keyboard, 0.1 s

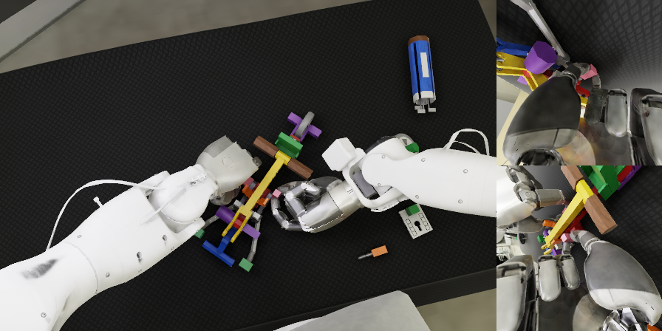R 56 881 174, -76 51 40, 51 10 85, 9, tips -38 -88 191, -37 -104 192, -20 -77 100, 0 -78 94, 18 -84 82. L -13 916 218, 10 99 13, 49 -16 86, 15, tips -41 84 191, -41 109 192, -22 77 101, -3 78 96, 16 84 85. Camera 940, 0 97 26, 100 0 0

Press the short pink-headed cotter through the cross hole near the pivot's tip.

R> a1 f2 x9 L> x15
